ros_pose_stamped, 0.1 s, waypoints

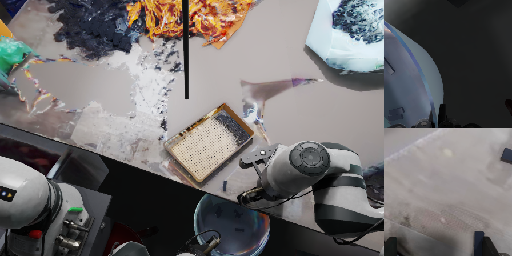R 194 -154 4, -4 5 -100, 58 -81 -6, 89. L 15 -45 -55, 29 -18 -94, -81 49 -34, 5. Camera 0 3 851, 38 10 -92, 27 -96 1
right_pose: {position: {x: 0.1941, y: -0.1544, z: 0.0036}, orientation: {x: -0.952, y: -0.305, z: 0.009, w: 0.029}}
right_gripper: {position: 0.0892}
left_pose: {position: {x: 0.0151, y: -0.0447, z: -0.0548}, orientation: {x: -0.484, y: 0.858, z: -0.150, w: 0.084}}
left_gripper: {position: 0.0052}

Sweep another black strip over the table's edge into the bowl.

right_pose: {position: {x: 0.1618, y: -0.1325, z: 0.0026}, orientation: {x: -0.901, y: -0.434, z: 0.012, w: 0.028}}
left_pose: {position: {x: 0.0154, y: -0.0446, z: -0.0544}, orientation: {x: -0.487, y: 0.856, z: -0.152, w: 0.082}}
left_gripper: {position: 0.0001}
